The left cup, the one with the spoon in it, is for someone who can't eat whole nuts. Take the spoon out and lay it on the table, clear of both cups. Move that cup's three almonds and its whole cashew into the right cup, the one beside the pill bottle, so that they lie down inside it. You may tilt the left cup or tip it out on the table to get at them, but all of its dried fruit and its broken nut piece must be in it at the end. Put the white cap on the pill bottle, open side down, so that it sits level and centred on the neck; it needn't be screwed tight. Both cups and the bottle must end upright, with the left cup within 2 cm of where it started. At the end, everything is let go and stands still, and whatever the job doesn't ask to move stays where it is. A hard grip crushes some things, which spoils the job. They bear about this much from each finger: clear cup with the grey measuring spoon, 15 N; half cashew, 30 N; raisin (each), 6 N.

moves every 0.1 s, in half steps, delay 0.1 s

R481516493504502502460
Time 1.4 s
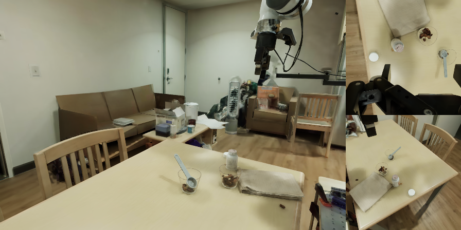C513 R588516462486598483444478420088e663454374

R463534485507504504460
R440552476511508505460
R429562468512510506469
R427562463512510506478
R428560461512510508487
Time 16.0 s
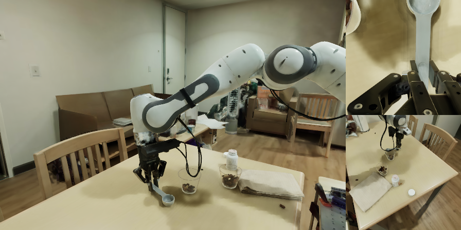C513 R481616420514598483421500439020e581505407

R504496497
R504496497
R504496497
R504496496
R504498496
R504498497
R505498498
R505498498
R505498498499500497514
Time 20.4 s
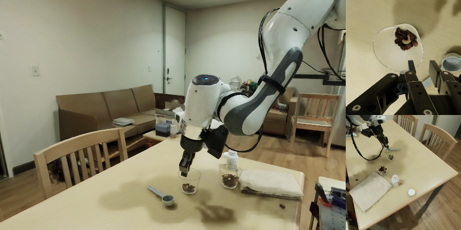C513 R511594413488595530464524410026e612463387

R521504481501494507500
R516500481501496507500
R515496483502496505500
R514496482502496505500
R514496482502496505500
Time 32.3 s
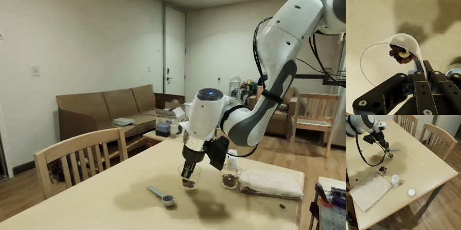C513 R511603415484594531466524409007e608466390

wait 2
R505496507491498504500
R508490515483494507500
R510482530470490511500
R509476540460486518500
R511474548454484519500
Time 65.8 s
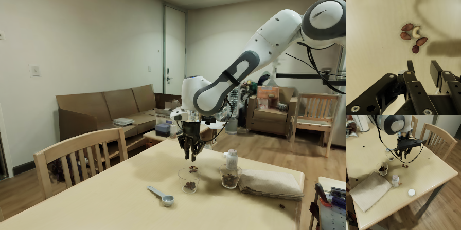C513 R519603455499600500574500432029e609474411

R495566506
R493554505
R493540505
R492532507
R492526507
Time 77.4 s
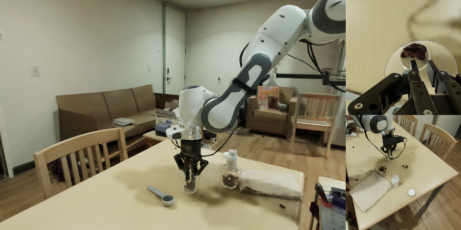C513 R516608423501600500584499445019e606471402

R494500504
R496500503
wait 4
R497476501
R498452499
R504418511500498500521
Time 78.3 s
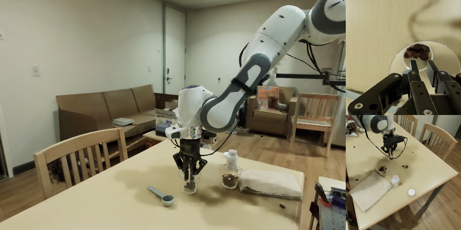C513 R515607424500600500584500445019e607471402

R514388516498498499521
R528400539497492496518
R539424560495488497509
R544456567493486496500
R545480574493484496500
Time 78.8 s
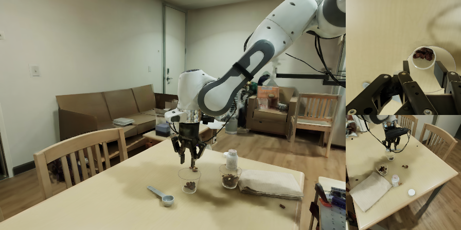C513 R515593434499600503585503448040e612467400

R543492578491484495500
R537494573493484496500
R531498567490484497500
R524502555490484497500
R520504544490486497500
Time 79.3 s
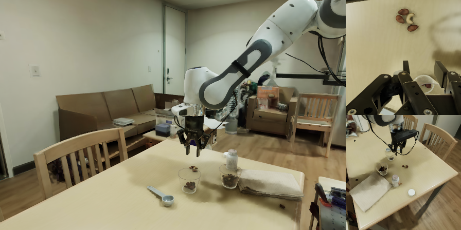C513 R521593448499600504589502454040e614467403

R516504535490488497500
R514502525490490497500
R511500514492492498500
R508504506492494498500
R509508500492494498500
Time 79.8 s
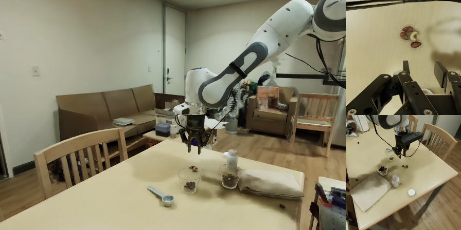C513 R523594456500600503591502459040e614468407

R509512500492496498500
R508516502492496498500
R506516505494496499500
R506516505494496499500
R504510504493496501500
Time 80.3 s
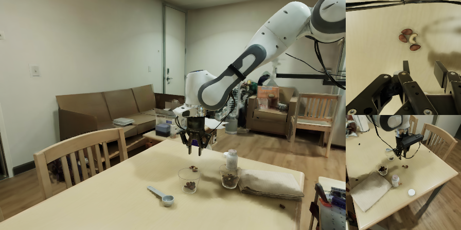C513 R523596457501600502591500459040e613469408

R504504502495496502500
R502500501495496502500
R502498501495496502500
R503498499495496502500
R503498499495496502500
R503500499495496502500
R503512499495488502500
R503526499495478502500
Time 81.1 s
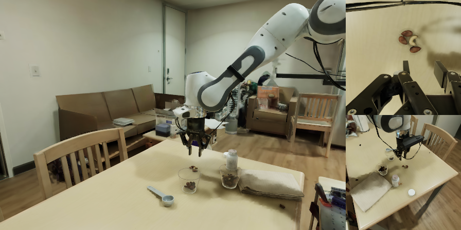C513 R524597457501600502591500460040e613470409

R503546499495470502500
R502564501496464500500
R502552501497472501500
R501552503497482501500
R500546504496490503500
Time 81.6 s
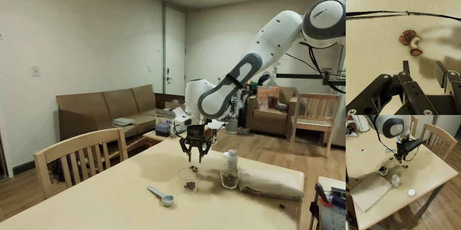C513 R524606456501600501596499473040e610473412

R500540504496492503500
R500536504498494504500
R500530504499494502500
R500526504
R500522504
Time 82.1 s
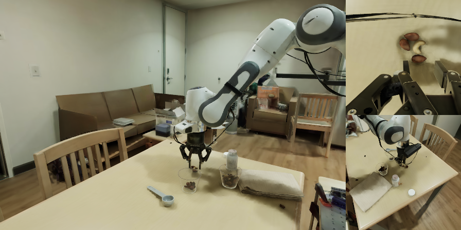C513 R524614457501600501597499476040e608477415

R498514504
R497512501
R497514501
R497516501
R499514502
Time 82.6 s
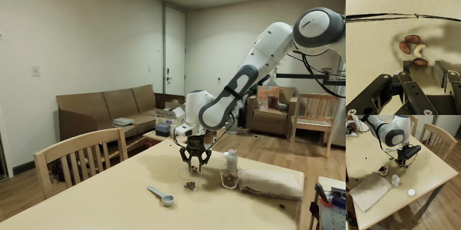C513 R524616457501600500597499476040e607478416

R497508501
R497504501
hold
hold
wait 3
R502500501500498500460
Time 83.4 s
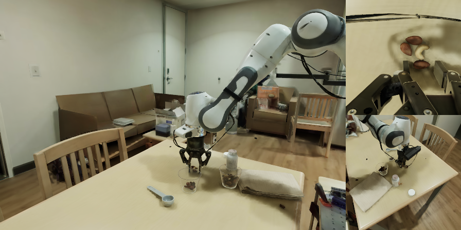C513 R524618457501600500597500476040e607479416

R500500500500498500460
R500500500500500500464
R501500498498500499472
R503500499498500499478
R503500499498500499478
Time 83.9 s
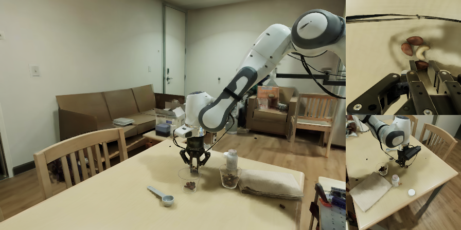C513 R524617457500600501597500477022e607479416

R503500499498500499478
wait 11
R501472498
R501442498
R504394497
R508354493
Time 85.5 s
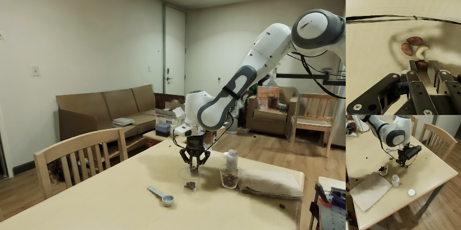C513 R523615458501600499597499477022e607478416

R523356480502510501490
R540374469504522502490
R555416458503536499490
R566450450503548499490
R572474447503554499490
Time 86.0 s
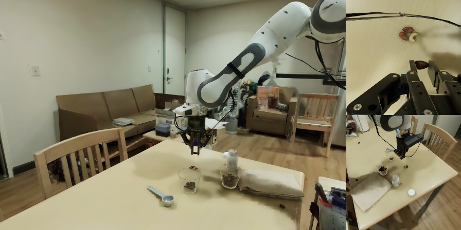C513 R525595456500600499594500467022e614469408

R575484446503558499490
R574486448504560500490
R573486449508560502490
R572484451508560502490
R573484449509560505490
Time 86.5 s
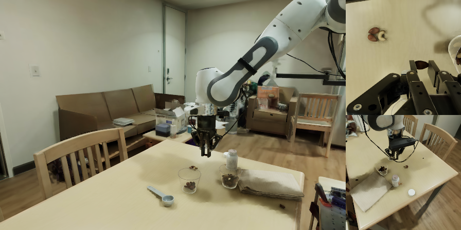C513 R535594447502600496578496438022e620463401

R571484448509560505490
R571484448510560503490
R570484450510562503490
R570484450510562503490
R563488456509560505490
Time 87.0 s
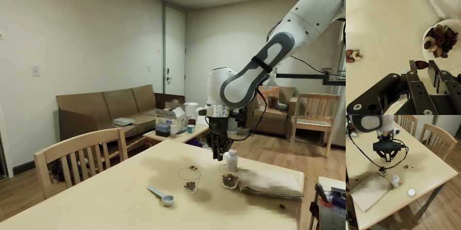C513 R546594439503600496552495415022e626458393

R558494460511558505490
R547510470511542505490
R539522477509528505490
R530530481509518505490
R522522488507512504490
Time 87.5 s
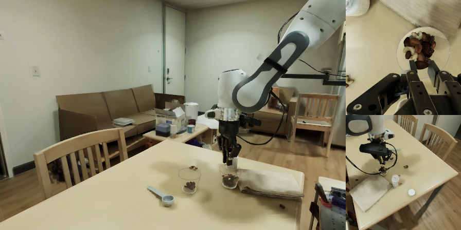C513 R553596433502600497528496404022e630456387

R513520493507508504490
R505520498507506504490
R503522499507506504490
R502524501507504504490
R502524501507504504490
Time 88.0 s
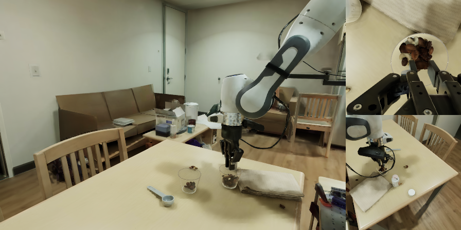C513 R555600431501600497525496403022e629457389

R504522502507502504490
R504520502508502502490
R504514502508502502490
R504508502508502502490
R502502501508502502514
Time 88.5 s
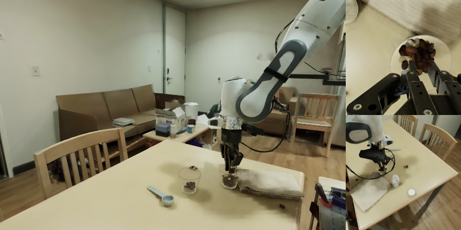C513 R555603431501600496525496403022e628457391

R501500503510502503507
R501500503510502503507
R503500504510502503500
R504500502508502502500
R504500502508502502500
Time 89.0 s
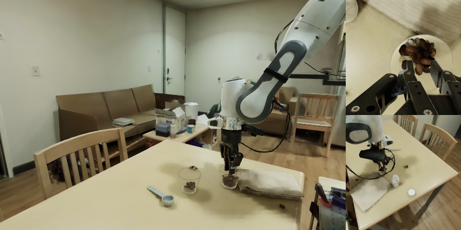C513 R555603431501600496525496403029e627457391

R504500502508502502500
R504500502508502502500
R504500502508502502500
R504500502508502502500
R504500500508502502500
R505500498
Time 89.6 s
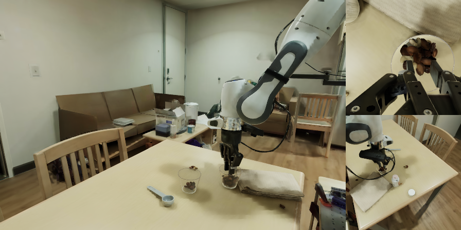C513 R555603432501600498524498403029e627458391

R505498498
R504494500
R504494502
R504492502
R504492502
R504492502
R504492502
R504492502
R504494502
R504494502
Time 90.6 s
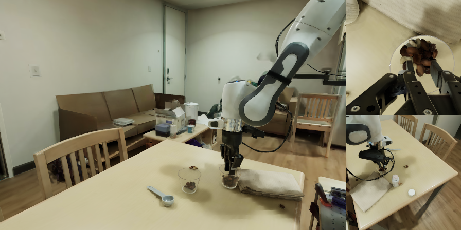C513 R555604432500600500524500403029e627457390

R503496499
R503496499
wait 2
R500470500
R499442502
R489430512498512499510
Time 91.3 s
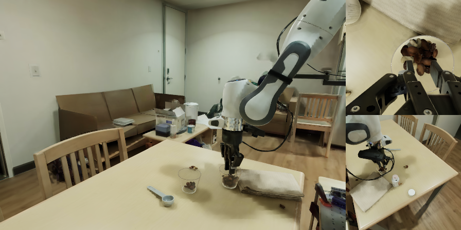C513 R555602432500600501524501403029e628457389

R481428520496526498510
R466446528496540500507
R455470536494548499500
R449490539492552498500
R444502544490554497500
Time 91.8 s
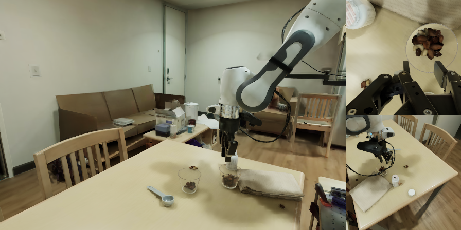C513 R551592437498600504505504400039e632456386

R440512548490554497500
R436516551491554495500
R437518553491554495500
R437516553492554494500
R436516555492554494500
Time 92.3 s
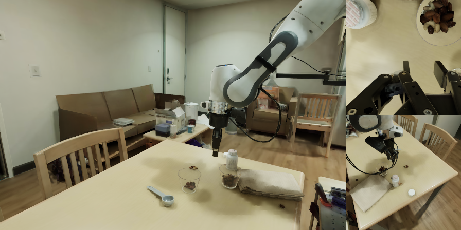C513 R542590446497600503470502405039e626458392

R436516555494554495500
R436516555494554495500
R442518552494550495500
R456518538492538494500
R462522535492536494500
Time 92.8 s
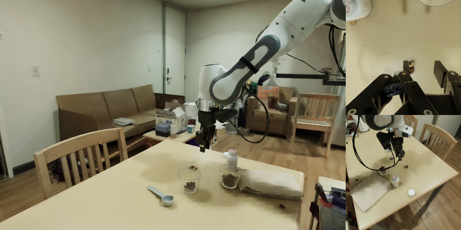C513 R533590455497600503440500420039e620462399

R467522530494536495500
R469522525494532495500
R475528519494522495500
R480530512494512495500
R486534511495506493500
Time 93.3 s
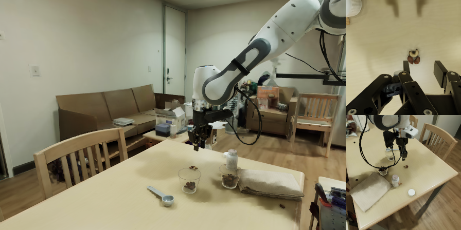C513 R528592460497600503426500432039e616466402

R488534510495504493500
R487534512494504495500
R487534512494502495500
R488528510494502495500
R490524506496502496500
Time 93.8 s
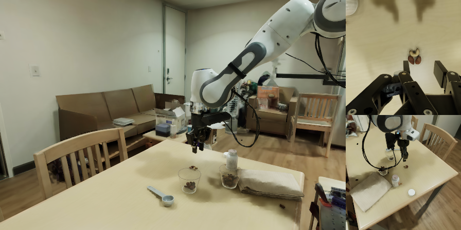C513 R527595461498600502425500434039e613468404

R491520504496500496500
R494516504496500496500
R494516504496500496500
R494516504496500496500
R496516504496500496500
R496516504496500496500
R496516504496500496500
R494516504496500496500
R494516504496500496500
R496516503496500496500
R497514501496500496500
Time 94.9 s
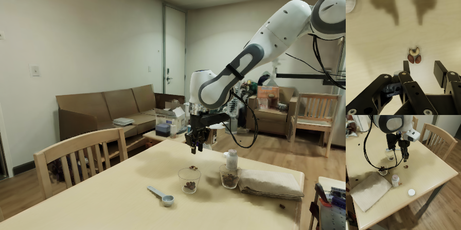C513 R526596461498600502424500435039e612469405

R500510500496500496500
R500510500496500496500
R500508500
R500508500
R500508500
R500510500
R500510500
R497508501
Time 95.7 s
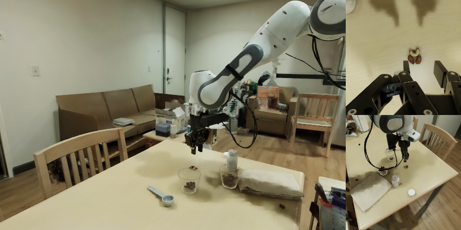C513 R526596461499600501424500435039e612469405

R497508501
R497506501
R498506499
R498506499
R500506500
R500506500
R498506499
R498506499
R498506499
R498506499
R498506499
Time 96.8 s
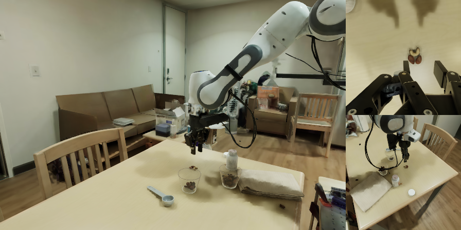C513 R526597462499600501424500435039e611469405

R498506499
R498506499
hold
hold
hold
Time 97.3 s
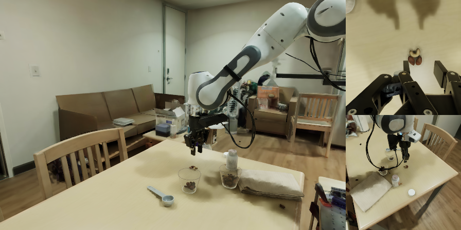C513 R526598462500600500424500435039e610470406

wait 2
R500528500500504500500
R499554502500508500500
R499554502500508500500
R494564504501506503500
R490560506
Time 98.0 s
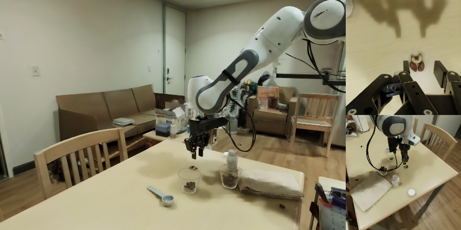C513 R527603461502600499423501436039e609472407

R489556508504502506500
R489550508504502504500
R490542506
R490532506
R489526508
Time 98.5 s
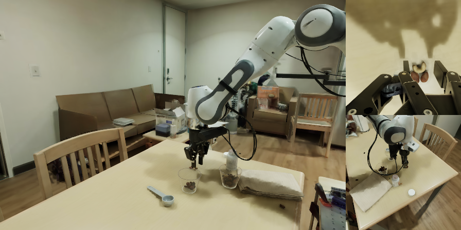C513 R527613461502600498422500437039e605476410

R491518509504502504500
R493518510504502504500
R494518508504502504500
R494520508
R492518507
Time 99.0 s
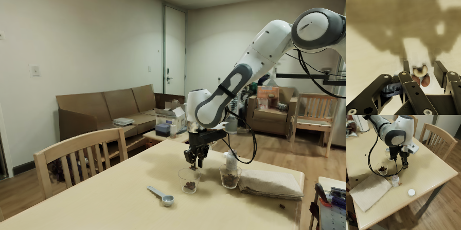C513 R527616461502600498422500437039e604478411

R492514507
R492508507
R492504507
R494502508
R494502508
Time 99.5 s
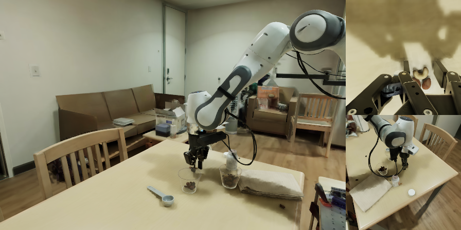C513 R526618461502600498422500437039e603479412

R495504506
R495504506
R495504506
R495504506
R495502506
R497504505
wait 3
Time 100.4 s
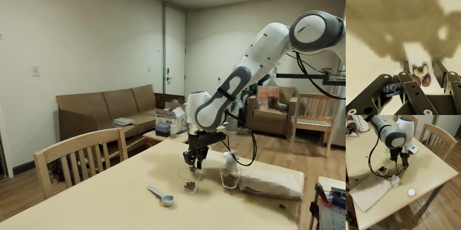C513 R525618462500600499422500438039e603479412

hold
hold
R504500497500500500461
R504500497500500500461
R504500496500500500464
R508502497498500499473
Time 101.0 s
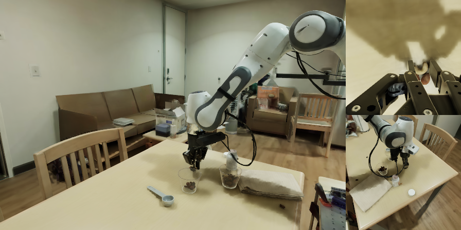C513 R525617462500600500422500437021e603479412

R510502498498500499479
R510502498498500499479
R510502498498500499479
R510502498
R510502498
R510502498
R510502498
R510502498
R510502498
R510502498
R510502498
R510502498
R510502498
R510502498
R510502498
R510476498
R510450498
R509406496
R508366493
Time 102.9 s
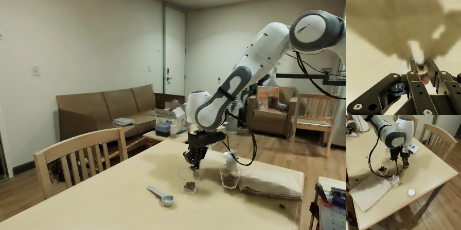C513 R525616463500600501422500438021e604478411

R522352475498506499490
R535358457498514499490
R554394438496528500490
R565430421496540500490
R573458409496546500490
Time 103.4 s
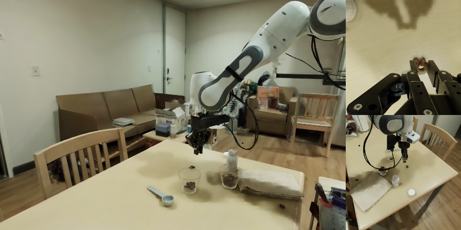C513 R529597461500600502417501444021e612468404

R577474406496550500490
R555478427496538503490
R553478431497538505490
R553476431499542506490
R542478443499534506490
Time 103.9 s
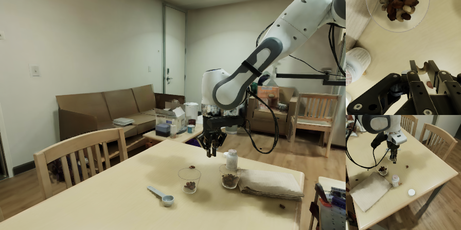C513 R542595448503600500405503470021e621461395

R546476436499536506490
R550474431501540507490
R540476444501532507490
R540480444502534505490
R536486447499536506490
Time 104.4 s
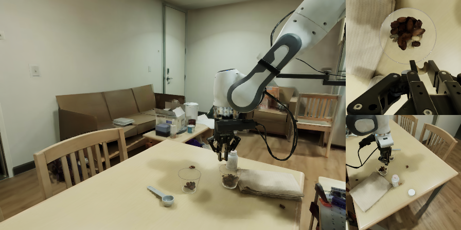C513 R551595439503600500401503489021e628457389

R523488458499528506490
R514502467499518506490
R505510476499510506490
R501518480500508504490
R497514483500506504490
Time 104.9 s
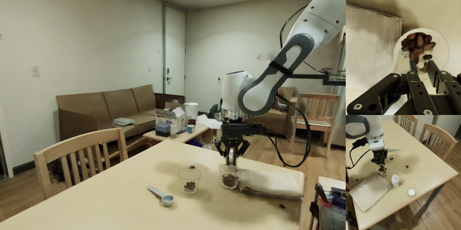C513 R556597434502600500400502502021e631456386

R490514488500504504490
R486514493
R484514496
R484516496
R483516498
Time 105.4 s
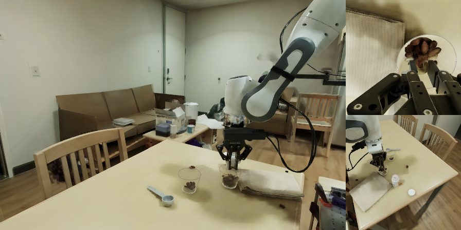C513 R558601432501600500400501503021e630456387

R483516498
R483510498
R483504498
R483498498
R483496498501502503514
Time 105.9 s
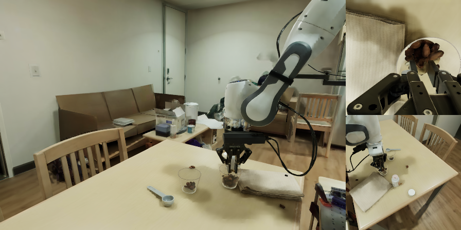C513 R558604432501600500400501503021e628457388

R485494499499500502507
R488494501499500502507
R490496502
R491496504
R490496502
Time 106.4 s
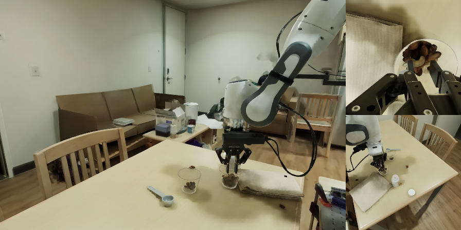C513 R557604432501600501400501504028e628457388

R490496502
R490496502
R490496502
R490496502
R490496502
R493496501
R496498500
hold
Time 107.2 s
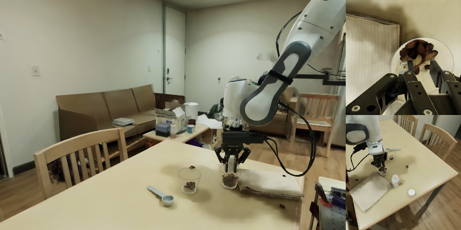C513 R556603432500600501400500504028e628457388

hold
hold
R502476501
R501452503
R486436515498510499509
R470424528498520499509
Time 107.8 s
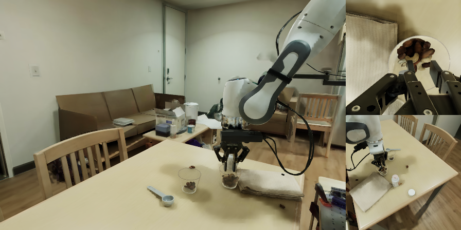C513 R554601433499600500400499504029e628457388

R454438542499530497506
R444460552499538497500
R453482544499534497500
R449500548498536495500
R442510552498540495500
